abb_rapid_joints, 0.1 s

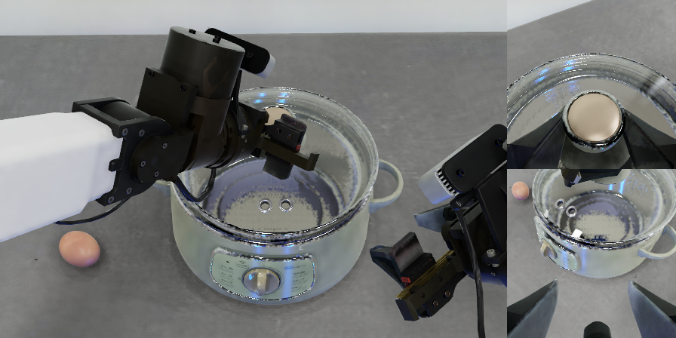R joints 40 58 50 -32 2 -1, 257 -110 204, 58 46 -68, 62 -78 0, 57. L joints -36 99 72 -4 1 0, 424 -1 189, 67 -50 -54, -59 -80 1, 46. Camera -42 32 617, 69 -2 -73, -2 -100 0
T_ROB_R: MoveAbsJ [39.7,57.6,50.0,-32.4,1.5,-1.0], vmax, fine, tool0;
T_ROB_R: g_MoveTo 57.2;
T_ROB_L: MoveAbsJ [-35.5,99.3,71.9,-3.5,0.9,0.4], vmax, fine, tool0;
T_ROB_L: g_MoveTo 46.1;

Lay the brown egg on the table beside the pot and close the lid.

T_ROB_R: MoveAbsJ [39.8,57.2,50.0,-32.5,1.4,-1.1], vmax, fine, tool0;
T_ROB_R: g_MoveTo 58.0;
T_ROB_L: MoveAbsJ [-35.4,100.2,70.7,-2.5,0.8,1.0], vmax, fine, tool0;
T_ROB_L: g_MoveTo 6.4;
